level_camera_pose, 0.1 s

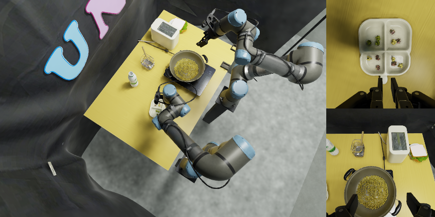R 238 1026 722, -40 88 25, 53 0 85, 87. L 45 1307 370, 0 100 0, 19 0 98, 18. Camera 1440, 1 97 26, 100 -1 0
R559756430460588525553500585087 L511827343500600500519500598018

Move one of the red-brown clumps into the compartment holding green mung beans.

L511827342500600500519500598019
